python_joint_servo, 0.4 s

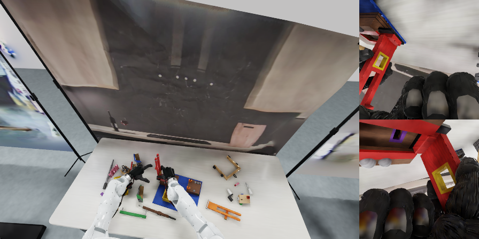R joints -66 -92 45 -62 -49 17 -7, 545 122 86, 17 83 -53, -98 20 0, 42, tips -13 -113 187, -13 -171 185, -4 -125 121, 9 -127 110, 20 -126 100. L joints 76 -58 -76 -71 41 -30 -11, 522 217 90, 0 -84 -55, 100 0 -1, 94, tips -38 82 190, -36 203 190, 1 125 124, 13 124 111, 23 124 101. Camera -57 -39 1274, 71 3 -71, 5 -100 1
right.servo_j([-1.147, -1.602, 0.786, -1.086, -0.853, 0.289, -0.122])
right.gripper.move(0.042)
right.move_thumb(-0.013, -0.113, 0.187)
right.move_index(-0.013, -0.171, 0.185)
right.move_middle(-0.004, -0.125, 0.121)
right.move_ring(0.009, -0.127, 0.110)
right.move_little(0.020, -0.126, 0.100)
left.servo_j([1.335, -1.010, -1.324, -1.234, 0.717, -0.530, -0.185])
left.gripper.move(0.094)
left.move_thumb(-0.038, 0.082, 0.190)
left.move_index(-0.036, 0.203, 0.190)
left.move_middle(0.001, 0.125, 0.124)
left.move_ring(0.013, 0.124, 0.111)
left.move_little(0.023, 0.124, 0.101)

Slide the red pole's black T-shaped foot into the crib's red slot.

right.servo_j([-1.142, -1.606, 0.782, -1.081, -0.856, 0.294, -0.118])
right.gripper.move(0.000)
right.move_thumb(-0.013, -0.114, 0.187)
right.move_index(-0.014, -0.172, 0.186)
